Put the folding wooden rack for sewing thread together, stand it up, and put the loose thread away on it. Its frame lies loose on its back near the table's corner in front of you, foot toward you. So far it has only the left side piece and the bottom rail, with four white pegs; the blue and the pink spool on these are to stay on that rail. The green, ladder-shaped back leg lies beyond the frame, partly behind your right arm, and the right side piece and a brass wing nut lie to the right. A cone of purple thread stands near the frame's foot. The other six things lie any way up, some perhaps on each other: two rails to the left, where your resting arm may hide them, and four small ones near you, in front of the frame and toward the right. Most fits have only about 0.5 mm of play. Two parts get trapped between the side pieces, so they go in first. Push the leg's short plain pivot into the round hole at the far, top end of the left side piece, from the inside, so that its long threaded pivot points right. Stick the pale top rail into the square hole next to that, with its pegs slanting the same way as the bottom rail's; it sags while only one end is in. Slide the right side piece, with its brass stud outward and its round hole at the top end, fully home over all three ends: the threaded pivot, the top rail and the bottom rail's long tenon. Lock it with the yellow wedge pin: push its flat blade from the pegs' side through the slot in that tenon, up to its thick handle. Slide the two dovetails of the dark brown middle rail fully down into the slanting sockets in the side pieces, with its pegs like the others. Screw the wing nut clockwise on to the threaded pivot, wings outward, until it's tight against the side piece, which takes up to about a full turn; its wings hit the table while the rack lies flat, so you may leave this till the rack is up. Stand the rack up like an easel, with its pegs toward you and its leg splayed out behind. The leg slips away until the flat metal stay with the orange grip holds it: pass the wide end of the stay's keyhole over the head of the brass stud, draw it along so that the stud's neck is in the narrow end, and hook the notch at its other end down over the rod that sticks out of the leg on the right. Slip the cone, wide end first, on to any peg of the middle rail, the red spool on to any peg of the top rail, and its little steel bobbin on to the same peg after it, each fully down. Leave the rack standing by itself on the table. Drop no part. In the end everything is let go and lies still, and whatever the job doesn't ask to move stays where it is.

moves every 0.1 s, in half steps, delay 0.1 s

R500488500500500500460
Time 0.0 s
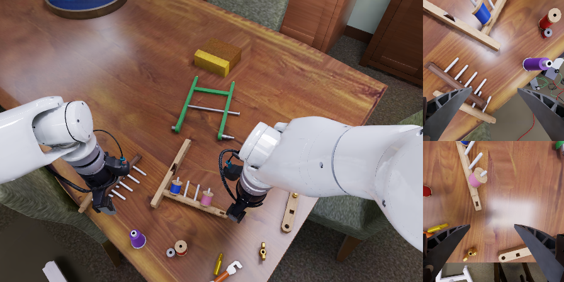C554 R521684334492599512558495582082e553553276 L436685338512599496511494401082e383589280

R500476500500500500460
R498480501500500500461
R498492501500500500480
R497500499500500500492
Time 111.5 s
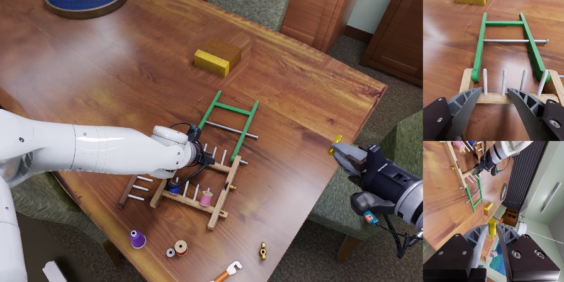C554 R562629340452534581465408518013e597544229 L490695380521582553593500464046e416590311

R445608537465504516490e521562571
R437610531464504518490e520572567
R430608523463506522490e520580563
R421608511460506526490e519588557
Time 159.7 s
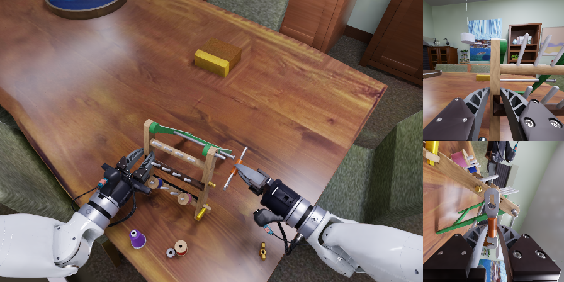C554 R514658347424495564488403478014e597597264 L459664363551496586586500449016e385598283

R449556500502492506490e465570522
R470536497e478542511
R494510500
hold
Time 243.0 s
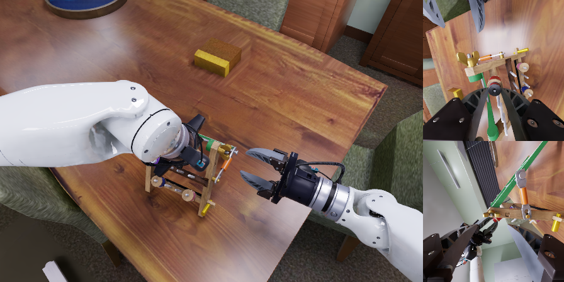C554 R518645342411499545486596475057e608608243 L489646347519590540439543434020e399572296

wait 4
L500502500500500500514
L500502500500500500511
L500500500500500500509
hold
hold
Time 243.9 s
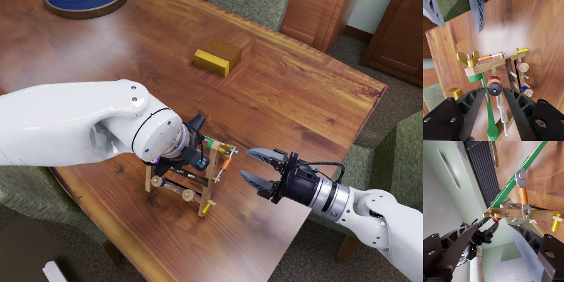C554 R518645342411499545486596475057e608608243 L489646348519590540439543434030e399572296

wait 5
L494478489
L489456480
L490442476
L489442474
L495464485
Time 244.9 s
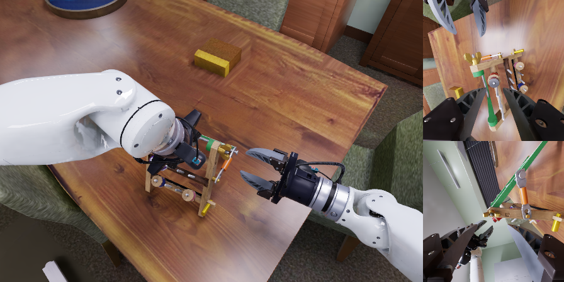C554 R518645342411499545486596475057e608608243 L487638344519590540439542433030e397571294

L501486496
hold
hold
hold
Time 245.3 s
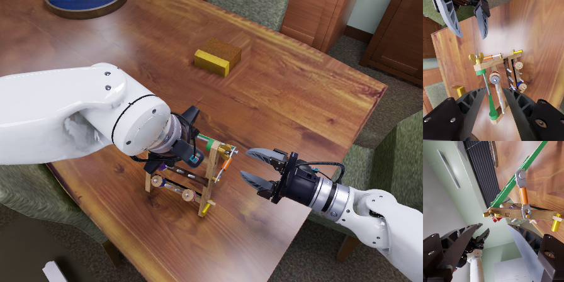C554 R518645342411499545486596475057e608608243 L487634343519589540439543434030e396570293

hold
hold
hold
hold
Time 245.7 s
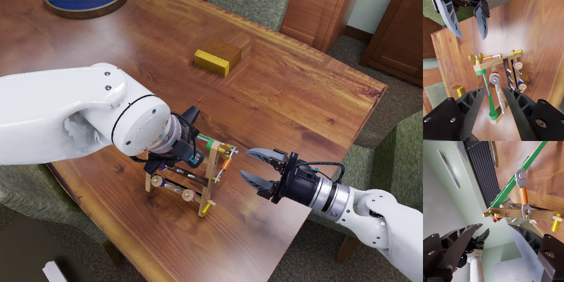C554 R518645342411499545486596475057e608608243 L487634343519589540439543434030e396570293

hold
hold
hold
hold
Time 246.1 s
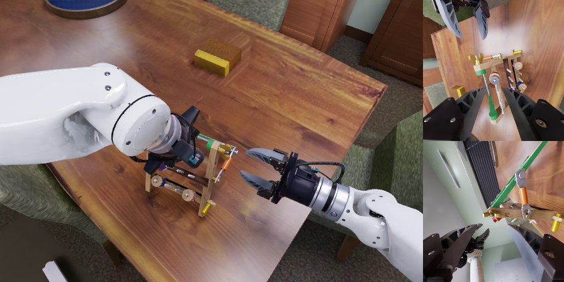C554 R518645342411499545486596475057e608608243 L487634343519589540439543434030e396570293

hold
hold
hold
hold
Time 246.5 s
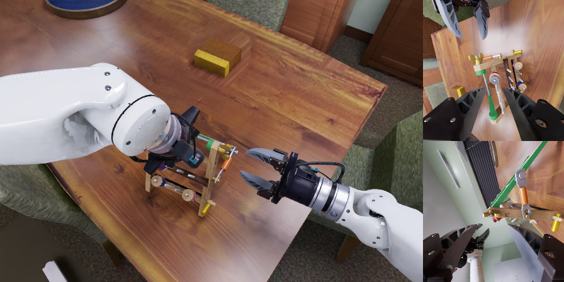C554 R518645342411499545486596475057e608608243 L487634343519589540439543434030e396570293

done
